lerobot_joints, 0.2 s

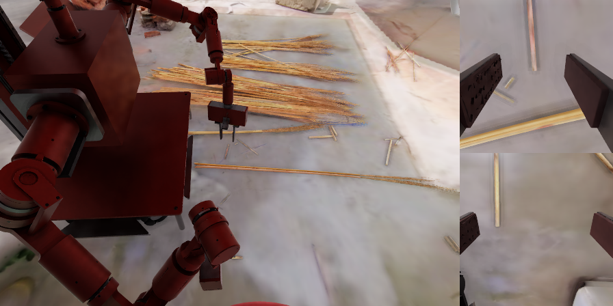R joints 141 -57 -103 -102 51 141 26, 322 -414 218, 3 -2 -100, 1 -100 2, 94. L joints -153 -75 -158 -86 -65 54 26, 378 184 70, -2 -13 -99, -95 31 -2, 51. Camera 352 -623 951, 3 63 -78, 100 -5 0
{"right_j1.pos": 141.0, "right_j2.pos": -57.3, "right_j3.pos": -102.6, "right_j4.pos": -102.4, "right_j5.pos": 51.1, "right_j6.pos": 140.7, "right_j7.pos": 25.9, "right_grip.pos": 100, "left_j1.pos": -153.0, "left_j2.pos": -75.0, "left_j3.pos": -157.7, "left_j4.pos": -85.7, "left_j5.pos": -65.2, "left_j6.pos": 54.1, "left_j7.pos": 26.3, "left_grip.pos": 54}

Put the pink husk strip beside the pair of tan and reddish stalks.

{"right_j1.pos": 141.0, "right_j2.pos": -57.3, "right_j3.pos": -102.6, "right_j4.pos": -102.4, "right_j5.pos": 51.1, "right_j6.pos": 140.7, "right_j7.pos": 25.9, "right_grip.pos": 100, "left_j1.pos": -153.5, "left_j2.pos": -73.8, "left_j3.pos": -155.4, "left_j4.pos": -85.8, "left_j5.pos": -68.6, "left_j6.pos": 48.4, "left_j7.pos": 25.6, "left_grip.pos": 51}
